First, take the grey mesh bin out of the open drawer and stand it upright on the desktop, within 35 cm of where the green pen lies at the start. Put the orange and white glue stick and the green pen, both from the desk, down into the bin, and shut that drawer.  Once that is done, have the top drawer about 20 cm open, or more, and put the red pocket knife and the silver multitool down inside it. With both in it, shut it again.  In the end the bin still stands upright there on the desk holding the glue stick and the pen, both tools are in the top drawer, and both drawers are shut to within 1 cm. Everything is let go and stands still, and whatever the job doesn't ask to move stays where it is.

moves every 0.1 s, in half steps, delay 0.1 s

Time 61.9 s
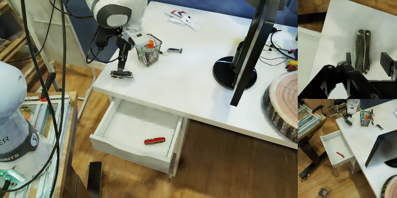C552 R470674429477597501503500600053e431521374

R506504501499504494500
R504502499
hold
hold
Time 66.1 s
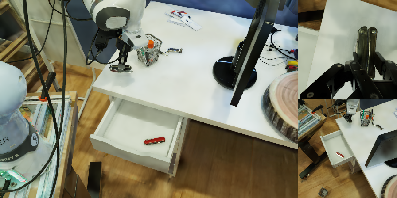C552 R470676429479598501505500600032e430522375

hold
R502504500
R502506502
R503504504
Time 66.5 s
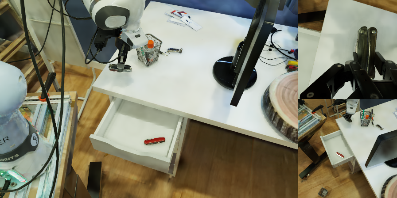C552 R470675429479598501506500600032e430521374

R503504504
R503504504
R503504504
R503504504
R503504504
R512488477500506500490
R518472451500512498490
R525466397502520498490
R524462352504526499490
R519470318506528499490
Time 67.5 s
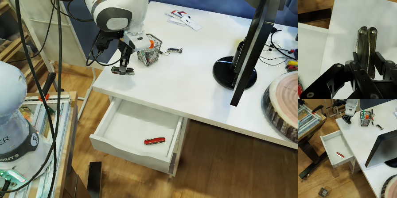C552 R474674419480598500513502599032e431519370

R514478301508528500490
R509514308508526498490
R503548320506522499490
R504600360504516497490
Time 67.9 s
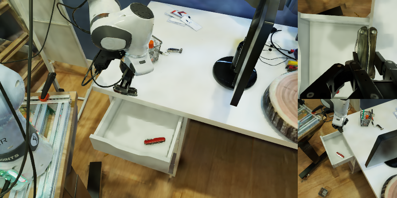C552 R477676390480598505528501596032e436515363

R505640395501512496490
R507680437499506496490e637636571
R506708462e652672574
R507704484
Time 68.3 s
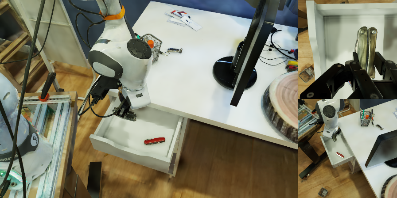C552 R476694376481598507533500594032e449526367

R509692496
R510650500
R513612501
R511566504500500498490
